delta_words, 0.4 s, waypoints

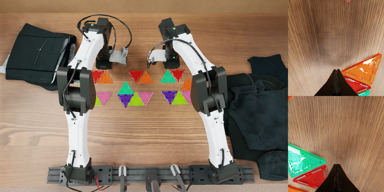R 115 878 448, 0 100 3, -4 -3 100, 3. L -166 875 437, -1 100 -5, 3 -5 -100, 3. Camera 899, 0 95 32, 100 0 0

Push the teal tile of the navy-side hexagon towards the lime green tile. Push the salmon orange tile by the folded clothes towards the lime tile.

R left 8 down 2 away 5 tipaway 2 cw 1 tipleft 1 open 1 L left 6 down 6 away 12 tipaway 2 cw 1 tipright 1 close 1
